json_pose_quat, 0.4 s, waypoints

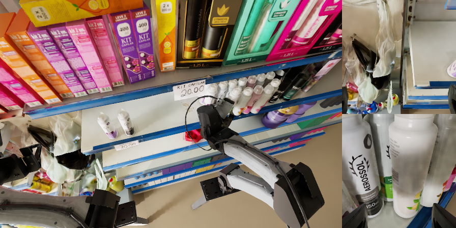R 278 -319 84, 65 -71 -27, -74 -67 1, 62. L 190 388 253, 83 0 -56, 1 -100 1, 98. Camera -81 18 707, 53 -14 -84, -25 -97 0
{"right": {"position": [0.278, -0.319, 0.084], "rotation": [0.248, 0.730, -0.320, 0.551], "gripper": 0.062}, "left": {"position": [0.190, 0.388, 0.253], "rotation": [0.002, 0.884, 0.008, 0.467], "gripper": 0.098}}

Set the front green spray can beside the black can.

{"right": {"position": [0.281, -0.325, 0.084], "rotation": [0.255, 0.723, -0.331, 0.550], "gripper": 0.055}, "left": {"position": [0.190, 0.389, 0.253]}}
